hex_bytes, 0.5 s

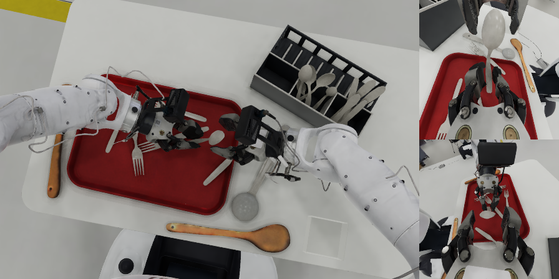R 18 837 150, -93 32 20, 27 20 94, 61. L -32 901 150, 89 37 -28, -19 -24 -95, 15. Camera 998, 0 99 17, 100 0 0

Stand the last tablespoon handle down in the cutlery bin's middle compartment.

7F67FB84D80280D811D45800800800800800800FFF
